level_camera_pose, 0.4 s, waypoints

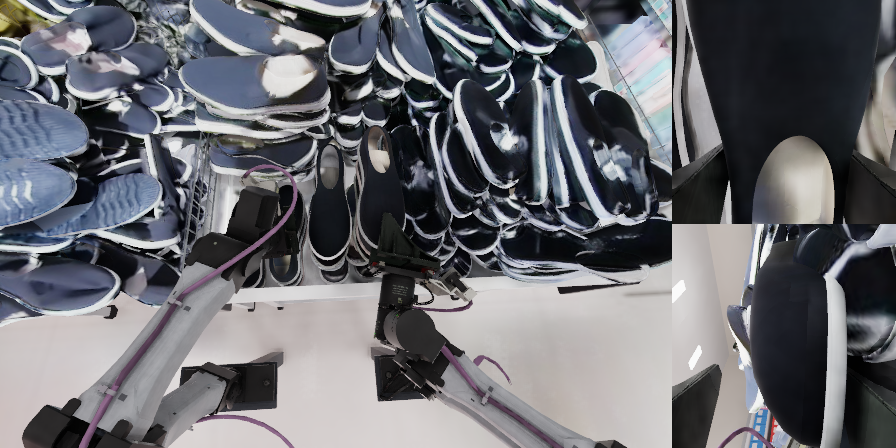R 105 484 178, 19 -6 98, -1 100 6, 71. L -109 631 191, 14 85 51, 98 -20 5, 60. Camera 764, 2 94 35, 100 -3 0
R526621294519494598499600506071 L473658298514585551598480505060

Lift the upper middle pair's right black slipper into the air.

R524622294517496598501600504072 L472655298515587547598480506042
